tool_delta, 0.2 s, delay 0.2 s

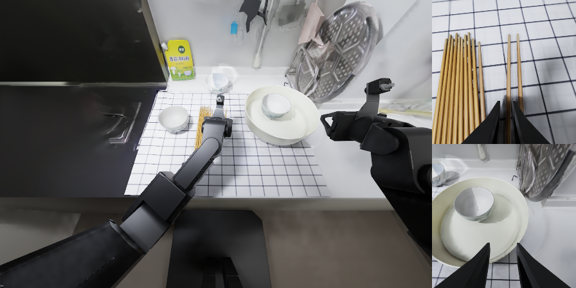R 336 308 268, -2 56 83, 100 0 2, 33. L 17 455 356, 10 74 67, 99 -1 -15, 15. Base. Camera 483, 0 86 50, 100 0 0

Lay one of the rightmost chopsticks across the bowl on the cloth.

R500500500500500500501 L496499502500499500501 B500500500
